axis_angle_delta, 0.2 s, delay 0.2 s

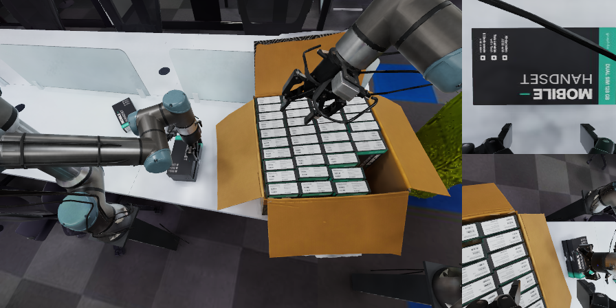R 310 -31 439, -13 45 -88, 9 89 45, 69. L 341 319 108, 0 0 -100, 99 11 0, 82. Camera -62 20 879, 46 18 -87, 19 -98 -10

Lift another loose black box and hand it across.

right position: -2.6 8.9 5.8; rotation: 0.34 -0.16 0.93 24.1; gripper: 7.1
left position: 0.0 0.0 0.0; rotation: 0.38 -0.17 -0.91 0.1; gripper: 8.2
